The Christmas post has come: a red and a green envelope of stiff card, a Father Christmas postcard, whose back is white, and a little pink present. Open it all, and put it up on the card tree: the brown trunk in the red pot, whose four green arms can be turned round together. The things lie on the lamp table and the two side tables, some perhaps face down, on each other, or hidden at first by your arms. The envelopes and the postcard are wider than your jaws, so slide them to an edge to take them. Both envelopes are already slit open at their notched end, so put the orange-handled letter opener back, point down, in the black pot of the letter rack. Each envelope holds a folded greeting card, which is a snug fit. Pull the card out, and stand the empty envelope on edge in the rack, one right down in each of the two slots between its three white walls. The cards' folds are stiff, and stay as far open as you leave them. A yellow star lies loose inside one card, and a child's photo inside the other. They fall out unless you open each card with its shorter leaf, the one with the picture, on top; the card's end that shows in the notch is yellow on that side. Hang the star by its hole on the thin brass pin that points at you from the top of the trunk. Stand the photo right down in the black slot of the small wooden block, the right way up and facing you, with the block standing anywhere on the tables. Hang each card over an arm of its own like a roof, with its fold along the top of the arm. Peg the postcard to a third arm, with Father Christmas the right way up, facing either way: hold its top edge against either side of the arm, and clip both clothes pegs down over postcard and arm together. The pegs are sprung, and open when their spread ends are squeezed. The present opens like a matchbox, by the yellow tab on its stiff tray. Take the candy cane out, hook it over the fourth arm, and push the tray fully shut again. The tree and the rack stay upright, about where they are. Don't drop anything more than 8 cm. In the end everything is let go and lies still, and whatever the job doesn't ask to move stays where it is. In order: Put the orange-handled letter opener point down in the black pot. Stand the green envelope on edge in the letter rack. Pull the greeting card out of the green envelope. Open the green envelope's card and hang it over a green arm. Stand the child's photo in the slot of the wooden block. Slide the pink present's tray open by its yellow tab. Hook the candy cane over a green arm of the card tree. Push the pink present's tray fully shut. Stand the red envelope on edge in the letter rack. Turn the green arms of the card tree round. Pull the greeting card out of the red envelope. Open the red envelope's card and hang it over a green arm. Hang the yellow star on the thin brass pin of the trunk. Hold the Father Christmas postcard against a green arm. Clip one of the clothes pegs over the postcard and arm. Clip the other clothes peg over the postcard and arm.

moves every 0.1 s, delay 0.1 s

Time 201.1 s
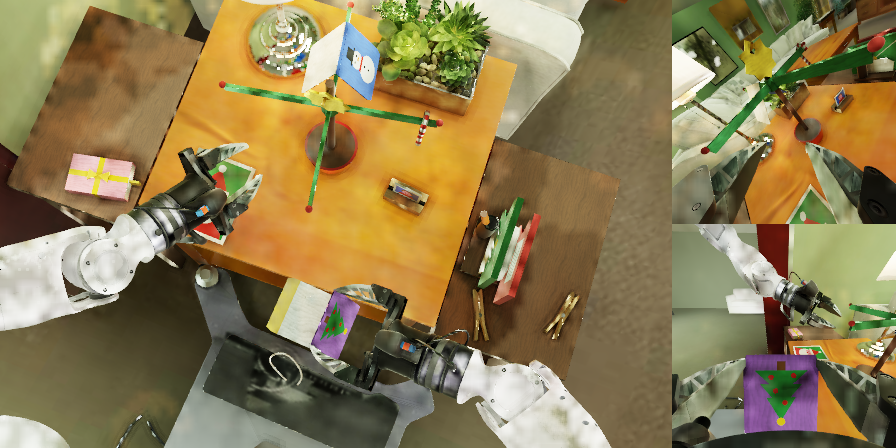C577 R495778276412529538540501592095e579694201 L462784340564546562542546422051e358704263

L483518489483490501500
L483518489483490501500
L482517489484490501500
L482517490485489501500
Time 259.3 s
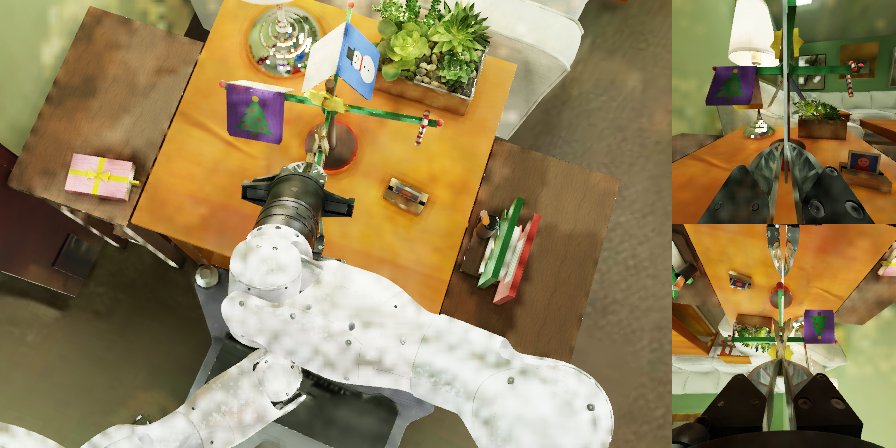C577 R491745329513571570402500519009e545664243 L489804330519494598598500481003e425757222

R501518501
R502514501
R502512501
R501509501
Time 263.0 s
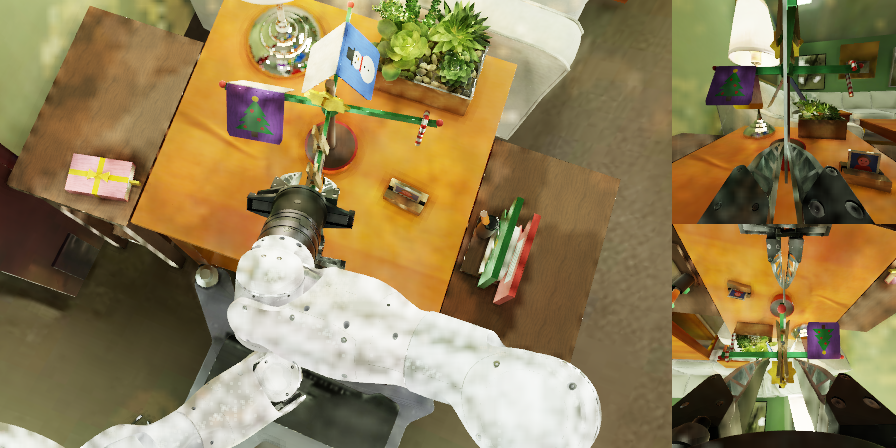C577 R491751326513571569402499520040e548667242 L489804330519494598598500481008e424757222

R511473482501499506500 L500500500500499500538
R524482482500499506500 L497504490499503500528
R529488483500499505500 L493507481499507501508
R531493485500500503500 L491510478498507501500
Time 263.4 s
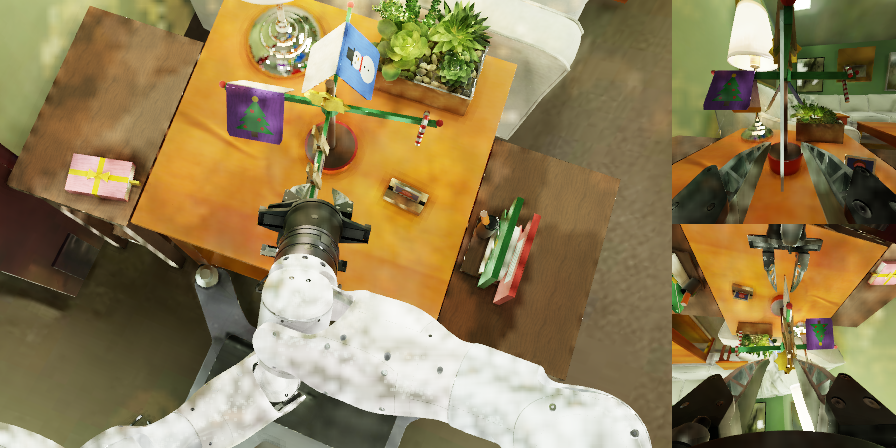C577 R499745319507572569402492518040e557664233 L489802326525493597597499475040e420757220

R531500486500501498500 L491507478498508501500
R532508487500501493500 L491504478498509501500
R528510488500501492500 L489505481498508502500
R516505493500501495500 L480505490497509503500
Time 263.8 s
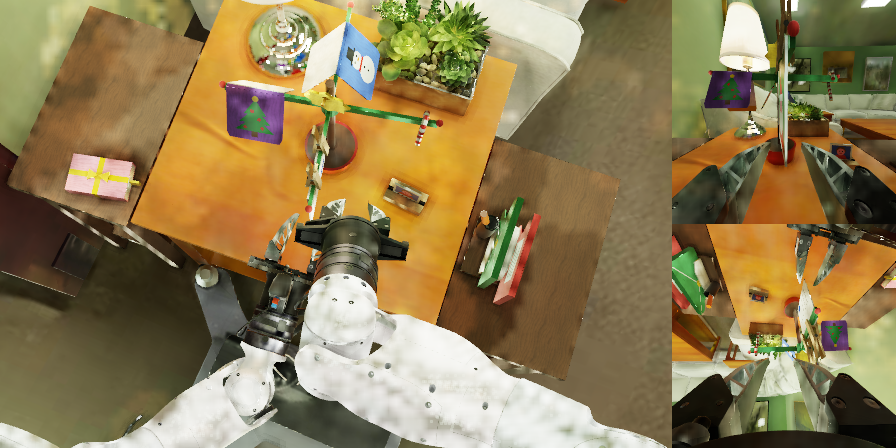C577 R511747314513571569402499519040e563664227 L486802320537494593593499463040e407756216

R505501498 L473504498496509503500
L469504502497507503500
L481503500498505502500
L483505500500501501500
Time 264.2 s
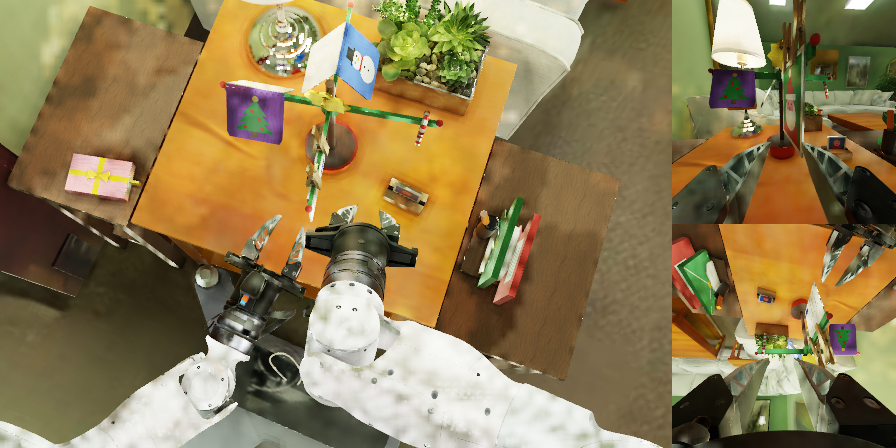C577 R511748314514571569402500520040e563664226 L478801320545496589589500455040e397754216

L484506500
L483508501500498500500
L485507501
L488508500
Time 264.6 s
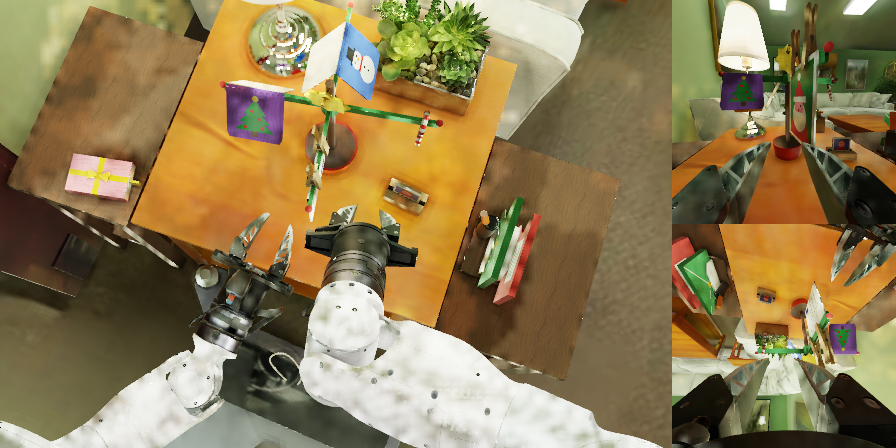C577 R511748314514571569402500520040e563664226 L474801321544494590590500456040e394753216

L489507500499498501500
L490507500e502500496
L490507500500498500500
L489507499
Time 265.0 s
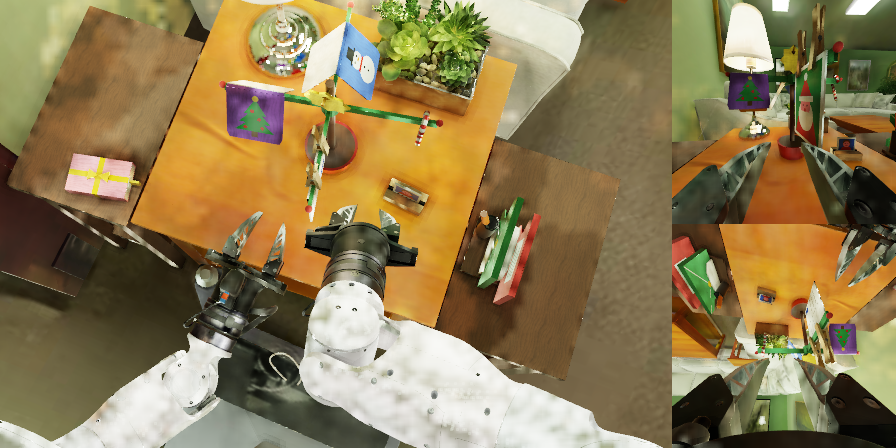C577 R511747314514571569402500520040e563664226 L471801322543493590590500457040e394753215

L493507499
L495506499
L496506499
L496507499
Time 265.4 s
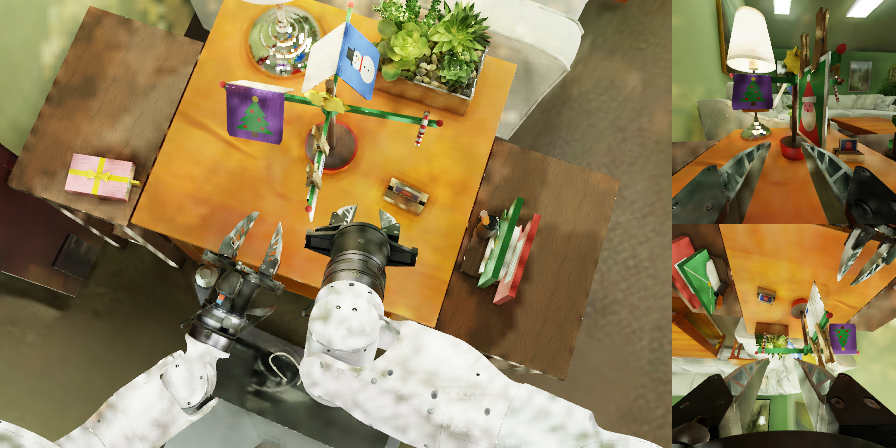C577 R511747314514571569402501519040e565667226 L470801322542492590591500458040e394753215

L496507499
L496506499
L496506499
L496506499
L496507499
L496507499
L496506499
L496506499
L496506499
L496507499
L496507499
Re506514499 L496507499
Re511528498 L496506499
R499502499e513536497 L496506499
R498501499e511537497 L497505499
R498501499e507526497 L497505499
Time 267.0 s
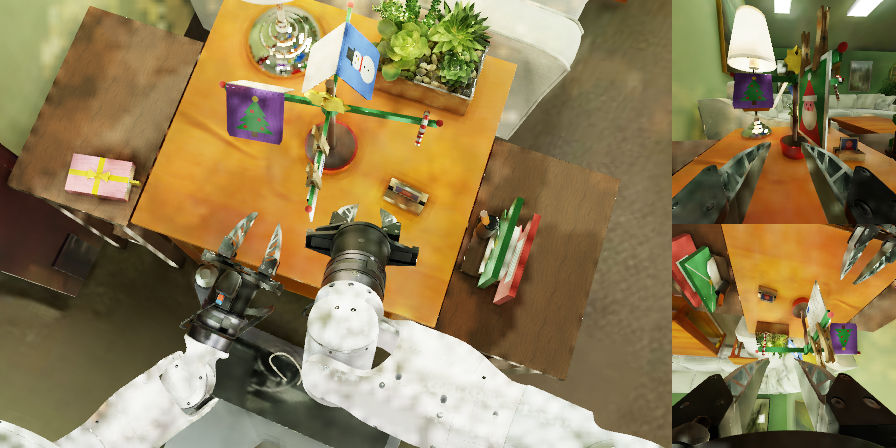C577 R511747314515570569402501519040e567674225 L470802322542493590591500458040e394753215

R499502499 L497505499
L498504499
L498504499
L498503499
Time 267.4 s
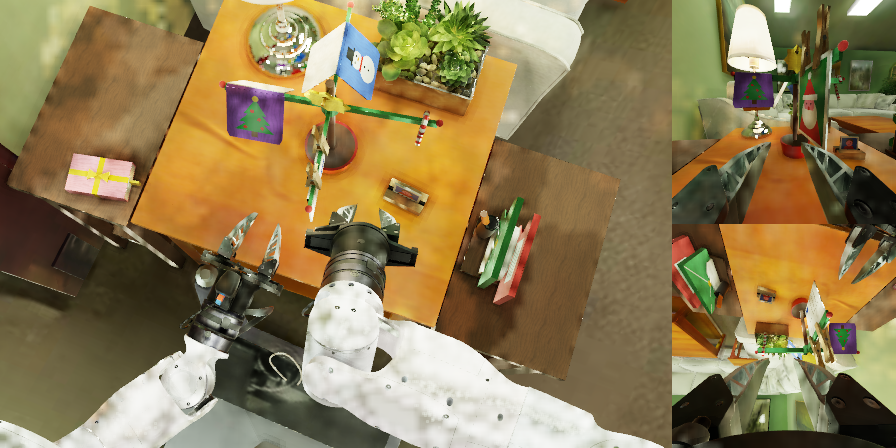C577 R511747314514571569402500520040e568679225 L470802322542493590591500458040e394753215

L498503500
L498503500
L499502500
hold
hold
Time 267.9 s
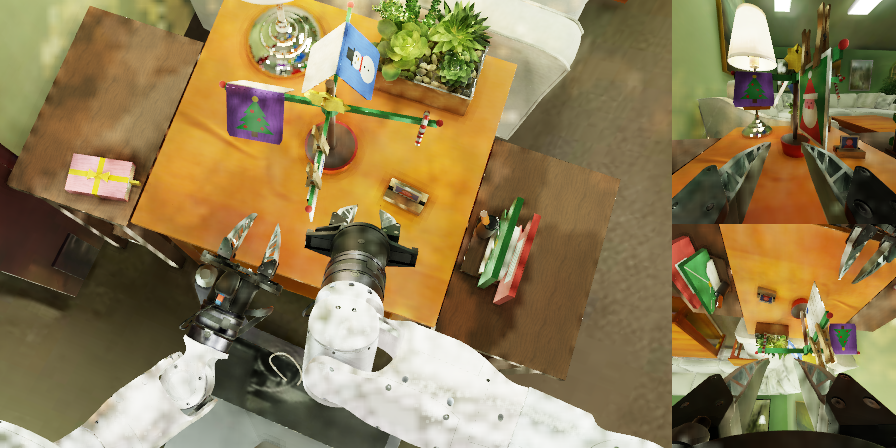C577 R511747314514571569402500520040e568679225 L469802321542493591591500458040e394753215

L499502500
L499502500
hold
hold
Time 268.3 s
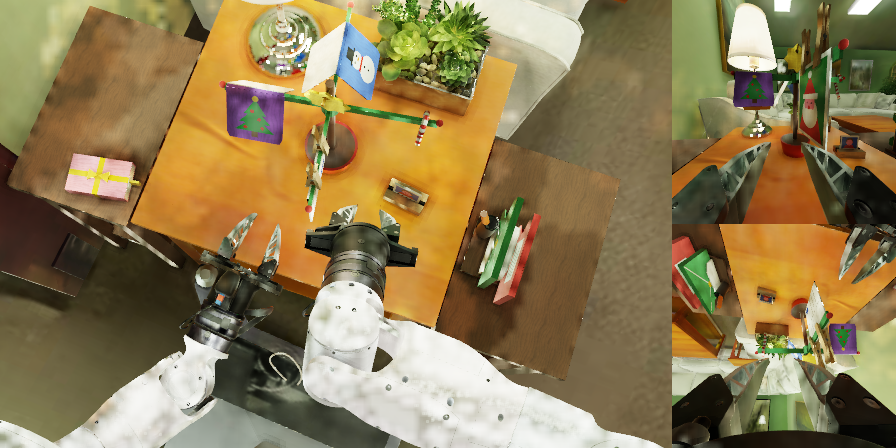C577 R511747314514571569402500520040e568679225 L469803321542494591591500458040e394753215

hold
hold
hold
hold
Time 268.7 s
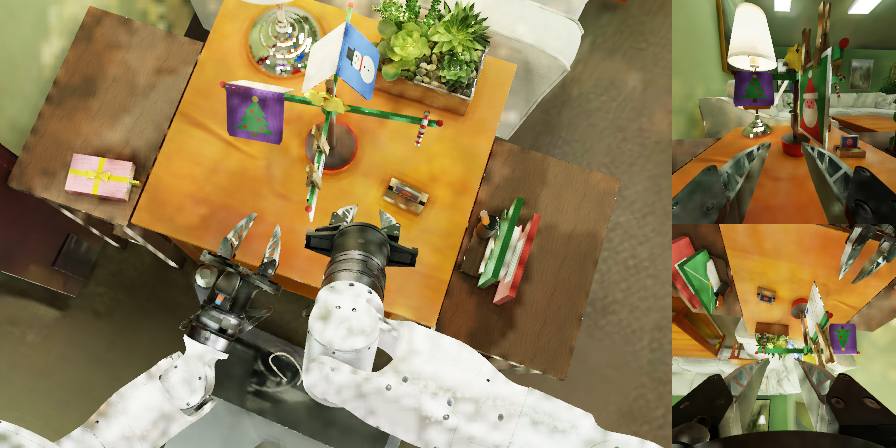C577 R511747314514571569402500520040e568679225 L469803322542494591591500458040e394753215

hold
hold
hold
hold
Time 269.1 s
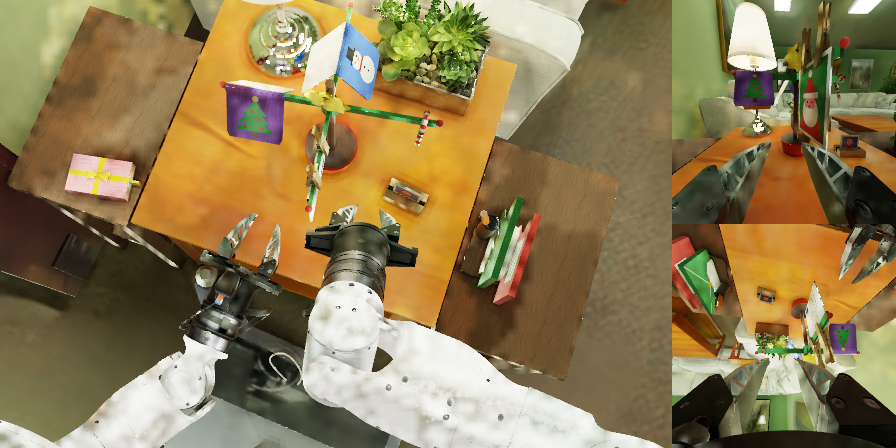C577 R511747314514571569402500520040e568679225 L469803322542494591591500458040e394753215

done
